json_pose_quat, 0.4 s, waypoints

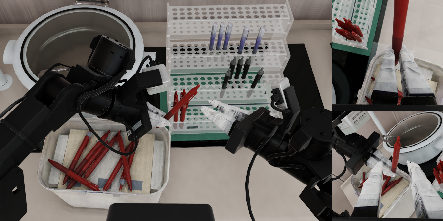R 330 -91 318, 63 77 -9, 64 -59 -50, 34. L 348 -6 241, 16 -71 -69, -97 -25 3, 9. Camera -1 -4 854, 52 -1 -86, 0 -100 2
{"right": {"position": [0.330, -0.091, 0.318], "rotation": [0.436, -0.727, -0.131, -0.514], "gripper": 0.034}, "left": {"position": [0.348, -0.006, 0.241], "rotation": [0.252, 0.730, -0.559, 0.302], "gripper": 0.009}}

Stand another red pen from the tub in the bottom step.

{"left": {"position": [0.345, -0.008, 0.242], "rotation": [0.254, 0.726, -0.562, 0.305], "gripper": 0.000}}
